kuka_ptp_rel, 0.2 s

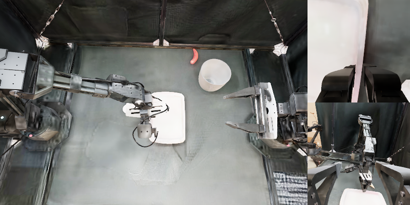R joints 1 -58 70 -4 -17 -4, -4 -178 297, -2 100 5, 99 2 13, 61. L joints 8 18 16 -1 47 92, 56 40 28, -1 -14 -99, -9 99 -14, 9. Camera -171 26 769, 36 0 -93, 3 -100 1

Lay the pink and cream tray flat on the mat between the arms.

L: PTP_REL {A1 -0.04, A2 0.43, A3 0.41, A4 0.06, A5 -0.81, A6 -0.19}
L: GRIP(0.0)
